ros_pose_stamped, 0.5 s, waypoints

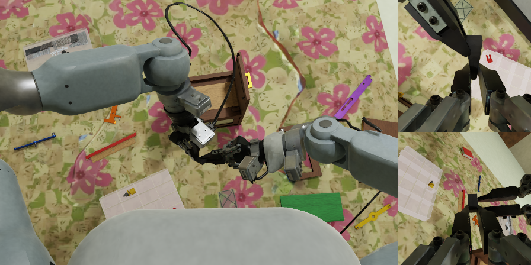R 274 -13 270, -3 91 -41, 59 35 72, 9. L 281 13 261, -47 -18 -86, -68 69 23, 9. Camera 97 6 1200, 26 0 -97, -2 -100 0
right_pose: {position: {x: 0.2738, y: -0.0130, z: 0.2705}, orientation: {x: -0.253, y: -0.802, z: -0.510, w: 0.182}}
right_gripper: {position: 0.0093}
left_pose: {position: {x: 0.2808, y: 0.0127, z: 0.2607}, orientation: {x: 0.392, y: -0.882, z: -0.016, w: 0.260}}
left_gripper: {position: 0.0092}

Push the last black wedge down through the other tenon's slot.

right_pose: {position: {x: 0.2719, y: -0.0119, z: 0.2701}, orientation: {x: -0.254, y: -0.802, z: -0.510, w: 0.182}}
right_gripper: {position: 0.0000}
left_pose: {position: {x: 0.2807, y: 0.0132, z: 0.2606}, orientation: {x: 0.393, y: -0.882, z: -0.017, w: 0.261}}
left_gripper: {position: 0.0226}
